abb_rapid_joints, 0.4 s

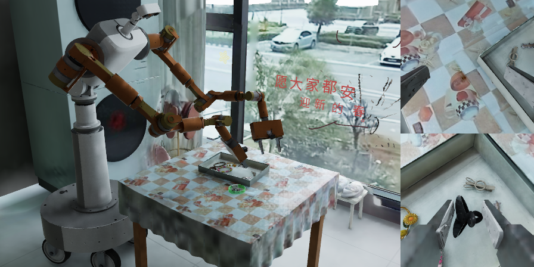R joints 4 92 39 -50 21 55 23, 570 115 55, 42 32 -85, 62 -79 1, 29. L joints -1 77 -69 -62 -35 72 23, 676 232 95, 33 -41 -85, -78 -63 0, 84. Camera 999 -1677 881, -32 88 -34, 94 34 0
T_ROB_R: MoveAbsJ [3.6,92.2,38.5,-49.8,21.3,55.5,22.6], vmax, fine, tool0;
T_ROB_R: g_MoveTo 28.5;
T_ROB_L: MoveAbsJ [-0.7,77.1,-69.3,-62.0,-35.4,71.6,22.5], vmax, fine, tool0;
T_ROB_L: g_MoveTo 84.0;

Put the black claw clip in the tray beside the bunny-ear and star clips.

T_ROB_R: MoveAbsJ [2.8,93.2,39.0,-45.9,21.2,51.6,21.2], vmax, fine, tool0;
T_ROB_R: g_MoveTo 25.3;
T_ROB_L: g_MoveTo 83.9;
